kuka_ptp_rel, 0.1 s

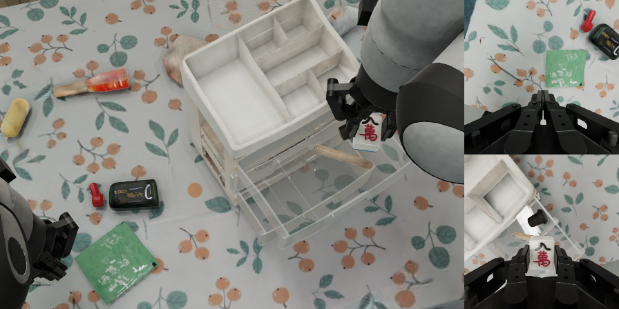R joints -120 35 125 -151 -34 124 10, 390 -214 225, 0 0 -100, -40 -92 0, 30. L joints 4 -17 -8 -163 -15 142 -61, 339 215 145, -7 -11 -99, 41 -91 7, 1. Camera 118 39 876, 39 -11 -91, -26 -97 0

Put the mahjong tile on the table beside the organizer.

R: PTP_REL {A1 -0.78, A2 -0.84, A3 -0.35, A4 0.57, A5 0.57, A6 0.17, A7 2.52}
R: GRIP(0.0)
L: GRIP(0.0)
